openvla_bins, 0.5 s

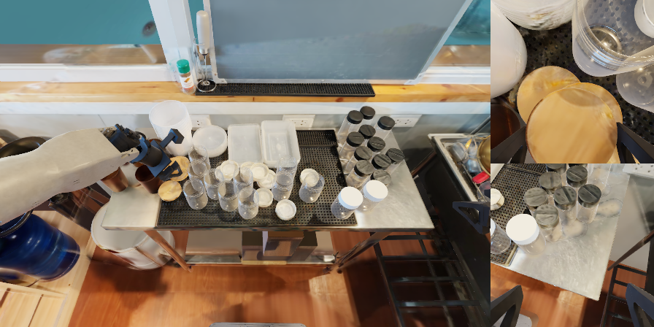R 522 83 550, -23 -18 96, 95 -26 18, 89. L -235 9 786, 33 28 90, 64 64 -43, 72. Base. Head 0 55. Camera 721, 0 -57 -82

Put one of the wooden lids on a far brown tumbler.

128 128 128 128 128 128 252 132 121 115 127 125 123 89 128 128 128 128 128
